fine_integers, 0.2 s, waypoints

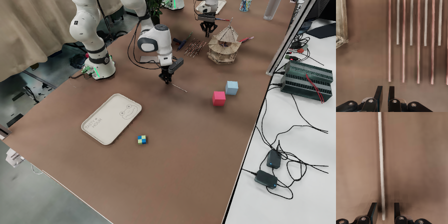R 426 -404 18, 11 -3 -99, -16 -99 1, 27. L 470 136 58, 7 -10 -99, -100 -1 -7, 13. Camera 857 -1141 858, -30 50 -81, 87 49 -2
42563,-40384,1804,31073,-2476,1739,2672,47039,13583,5789,22095,-21883,1915,1256

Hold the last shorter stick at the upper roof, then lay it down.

42547,-40197,1606,31195,-2285,1673,2672,46870,13230,6571,22156,-21901,1885,1292
